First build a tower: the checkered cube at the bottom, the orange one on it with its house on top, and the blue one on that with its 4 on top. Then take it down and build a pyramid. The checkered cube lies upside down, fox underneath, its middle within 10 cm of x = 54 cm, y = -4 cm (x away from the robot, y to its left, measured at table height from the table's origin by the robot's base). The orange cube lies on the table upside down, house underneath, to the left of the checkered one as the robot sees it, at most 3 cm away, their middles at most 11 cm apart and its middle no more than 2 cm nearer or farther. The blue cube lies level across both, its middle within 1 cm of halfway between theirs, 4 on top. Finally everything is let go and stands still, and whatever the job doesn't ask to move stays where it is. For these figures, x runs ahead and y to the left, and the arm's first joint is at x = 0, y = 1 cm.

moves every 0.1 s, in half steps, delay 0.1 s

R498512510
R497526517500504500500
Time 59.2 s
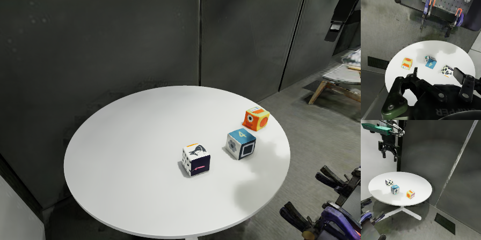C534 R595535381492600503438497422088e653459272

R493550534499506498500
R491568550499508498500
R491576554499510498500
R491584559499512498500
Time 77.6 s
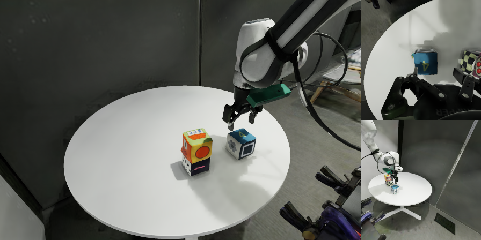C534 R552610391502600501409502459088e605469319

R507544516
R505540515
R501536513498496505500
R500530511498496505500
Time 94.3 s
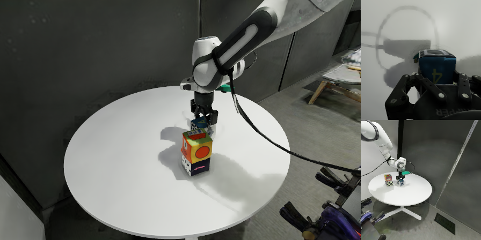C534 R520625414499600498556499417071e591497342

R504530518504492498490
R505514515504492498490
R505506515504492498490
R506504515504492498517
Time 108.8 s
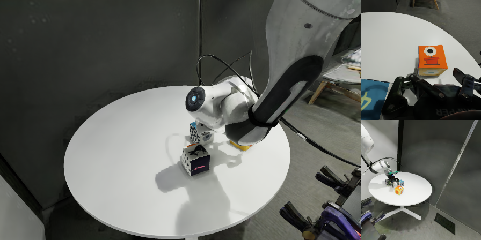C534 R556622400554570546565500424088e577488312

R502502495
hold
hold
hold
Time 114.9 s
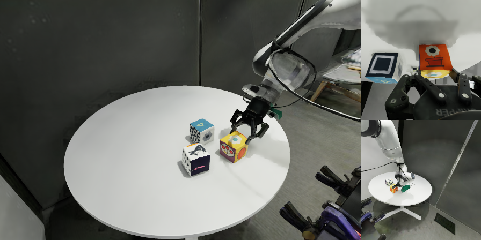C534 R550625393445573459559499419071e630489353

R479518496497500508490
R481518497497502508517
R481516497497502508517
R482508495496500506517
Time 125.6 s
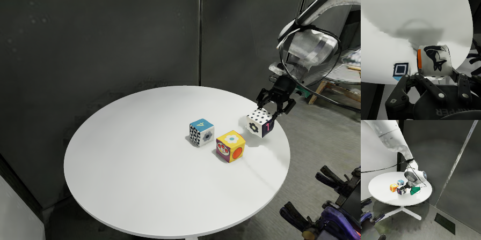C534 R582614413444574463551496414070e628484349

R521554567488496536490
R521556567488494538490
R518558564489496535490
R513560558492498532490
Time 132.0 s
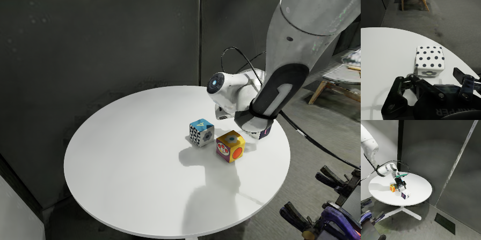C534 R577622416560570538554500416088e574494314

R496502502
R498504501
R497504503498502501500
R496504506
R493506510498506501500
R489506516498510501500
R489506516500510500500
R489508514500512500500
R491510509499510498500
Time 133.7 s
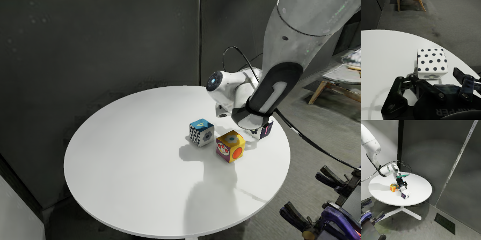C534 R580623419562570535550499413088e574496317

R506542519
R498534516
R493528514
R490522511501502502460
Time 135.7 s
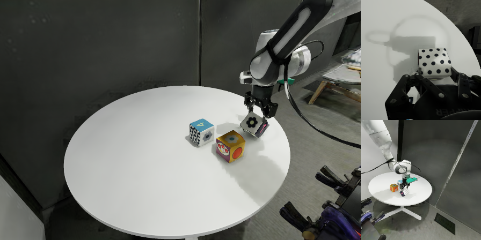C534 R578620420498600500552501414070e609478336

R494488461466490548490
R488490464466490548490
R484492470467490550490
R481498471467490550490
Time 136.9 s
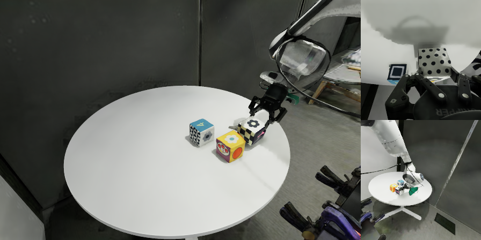C534 R572620409447576462557500418070e629486351

R476516476490496513490
R483512481492496512490
R486514482493496510490
R486516484495496509490
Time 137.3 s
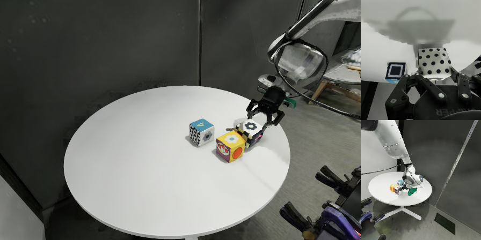C534 R570622407445573461558500418070e630488352

R484518483494496507490
R486514482496498506490
R487512486496498506490
R491508489496498506490
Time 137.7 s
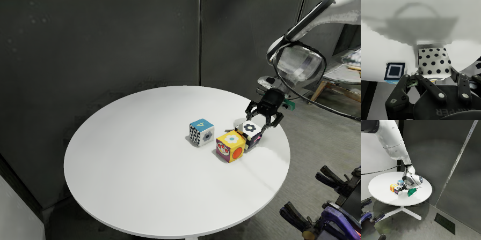C534 R568623406444572460558499418070e630489353

R493508490498498505490
R493508490498498505490
R493508490498496505490
R495508489
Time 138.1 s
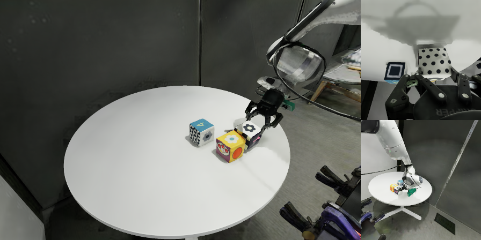C534 R568623406443572460558500418070e630489353

R496504491
R498502496
hold
hold
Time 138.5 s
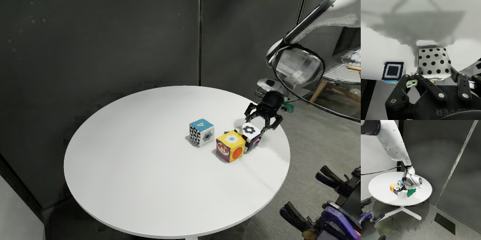C534 R568624405443570458559500419070e629490354

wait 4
R504504498
R504510500
R504518500
R507526501
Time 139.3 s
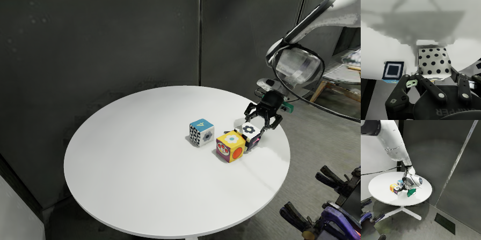C534 R567625405443570458559500419070e629491354

R505528502
R504526505
R502518505
R502512505
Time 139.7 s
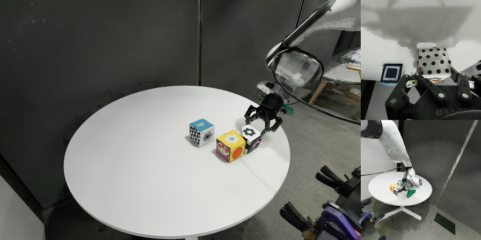C534 R568627404443570457559499419070e629492355

R502508505502502499518
R502508505504502498518
R501502502504502498518
R499494498504502498511
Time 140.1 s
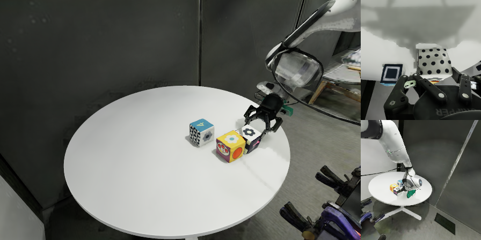C534 R568627404442570457559500419086e629492356

R492476486
R483458477
R466438473505500491500
R455422472509500485500
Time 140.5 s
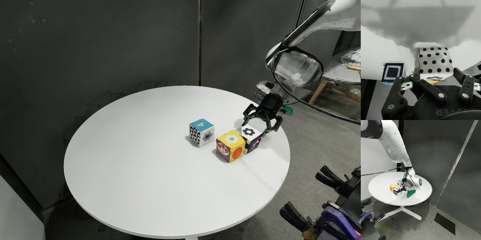C534 R566625404442569458559500419088e628490354

R435426483517504475500
R424436492522506466500
R441456491519506470500
R443474495520504465500
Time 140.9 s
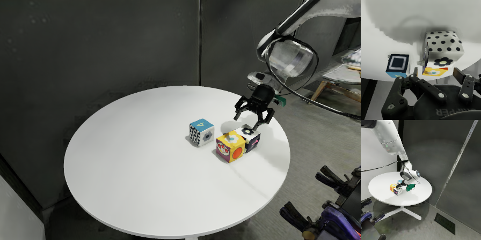C534 R554616405448578464558502419088e622484348

R447490504522506462500
R460498509520506465500
R448500516521506464500
R441498524522506462500
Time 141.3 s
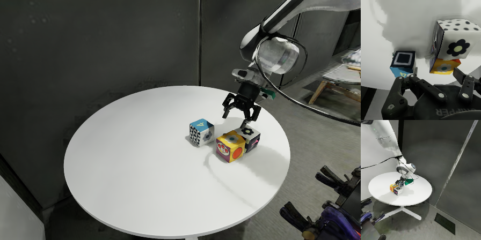C534 R544616405460587472557501418088e614482343

R446496526522506466500
R434500529524506465500
R428508534523508463500
R439514536521508469500
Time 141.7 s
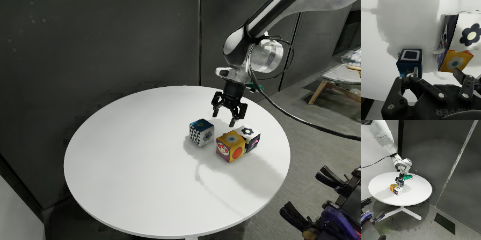C534 R535614407475595482557499418088e605483340

R436518537521508469500
R442520537522506471500
R446520537520506471500
R457516530516506477500
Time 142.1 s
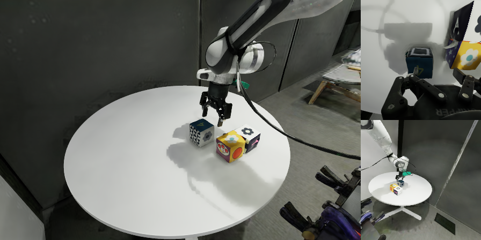C534 R525616411487599492555500417088e596488338

R466518526513506479500
R477518523510506483500
R483518521508506483500
R486516517507504486500
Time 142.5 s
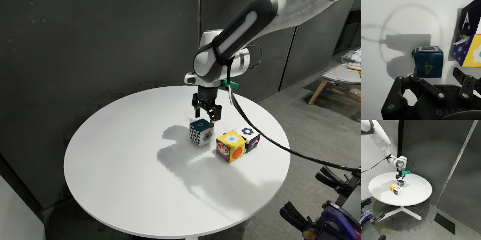C534 R520618413494600496554500416088e590493337

R487514515507504486500
R490510513506504489500
R496512511505504491500
R500516509505504491500
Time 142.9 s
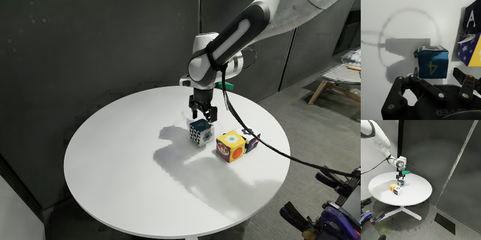C534 R517620414497600498554500416088e588496337

R503516507503504492500
R502512505504504494500
R502506505504504494500
R502502505504504494500
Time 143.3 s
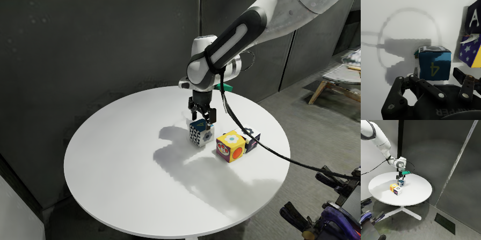C534 R517622414498600498554499416088e587497337

R502498505504504494500
R503500503504504494500
R503500501502502495500
hold
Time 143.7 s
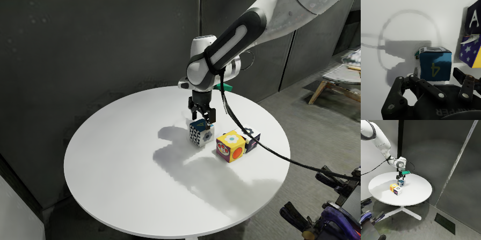C534 R518622415499600499553500415088e586498337

hold
hold
hold
hold
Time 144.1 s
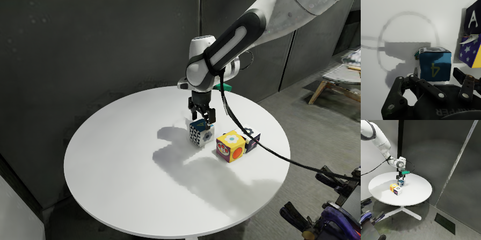C534 R518622415500600499553499415088e586498337

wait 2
R500504500
R500508500
R500518500
R500528500501498502500
R498534501
R497538503501496502500
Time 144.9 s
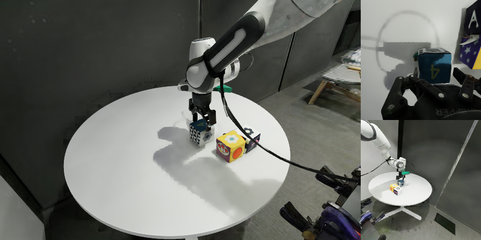C534 R519625414502600498553498415088e586499338

R494532507503494503500
R492526508504494505500
R491516509504494505500
R490508507502496505500
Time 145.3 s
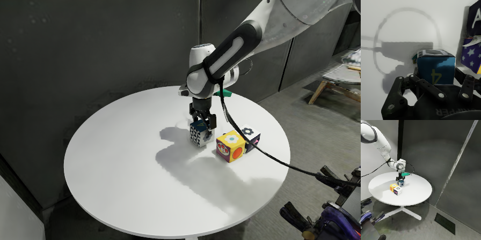C534 R519629414502600499553498415088e585501338

R490502507502496505460
R490500507502496505460
R493492503502496505460
R495484502502496505460
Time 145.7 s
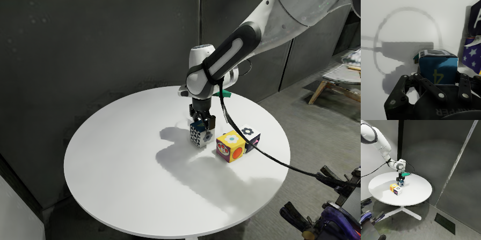C534 R519629415502600499553498415073e585502339

R507454495502496504460
R516424491502496504460
R535386480502494504460
R555360467499494503490
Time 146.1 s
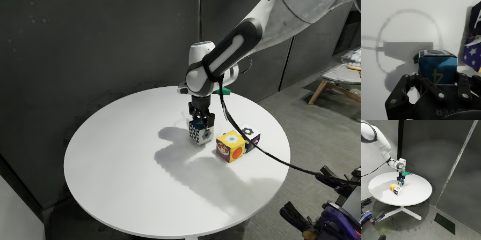C534 R518624416500600501554501416071e586498337

R575350452497494499490
R568386450496494500490
R573392443496494500490
R584424439496494500490
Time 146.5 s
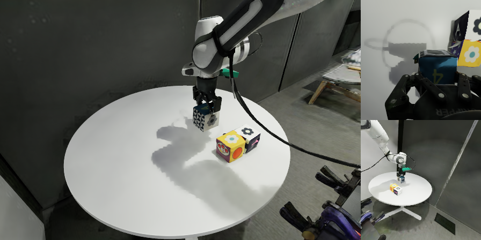C534 R524605414500600501555501416071e593486332

R598444435497494499490
R596460436497494499490
R598478435498494501490
R595492438499494503490
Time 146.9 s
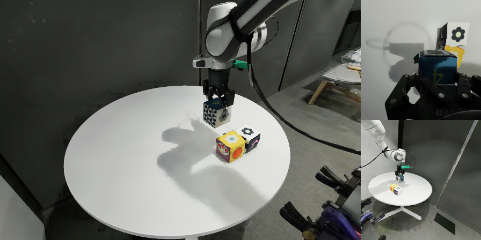C534 R535600407502600499556498417071e599477327

R590502442502494504490
R578502450502494505490
R566504456502494505490
R554502463502494505490
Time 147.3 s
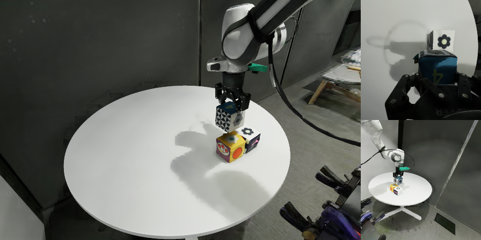C534 R545602401502600498557498418071e604472323

R545502467502496505490
R538502472502496505490
R533500476504496505490
R530498480504496505490
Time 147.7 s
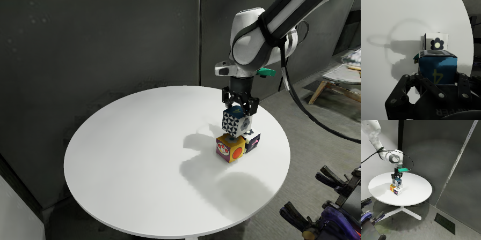C534 R550604399502600498557497418071e606470322

R526494484502496505490
R520496487502496505490
R517498490502496505490
R515500489502498505490
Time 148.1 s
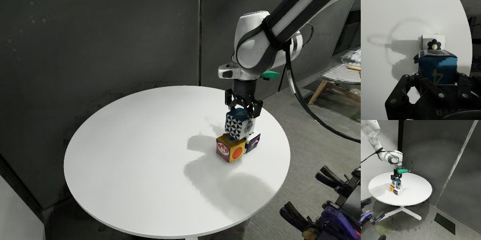C534 R552606397502600499558498418071e607470322

R513498490
R509496491
R508492492
R507490495
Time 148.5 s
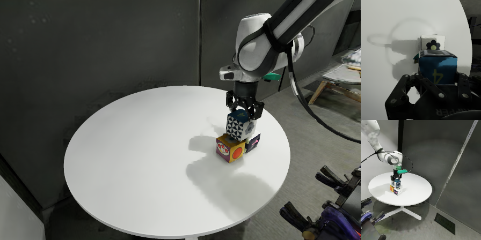C534 R553607397502600499558498418071e607470322

R507490495
R507490495
R506490493
R505490491
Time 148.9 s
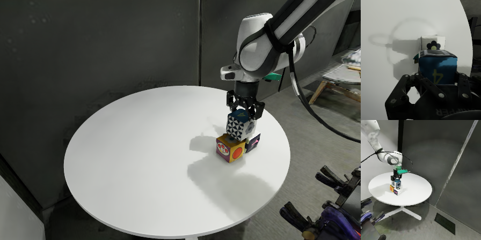C534 R554607397501600500558499419071e608469321

R500492491
R497496493
R494500496
R495504498
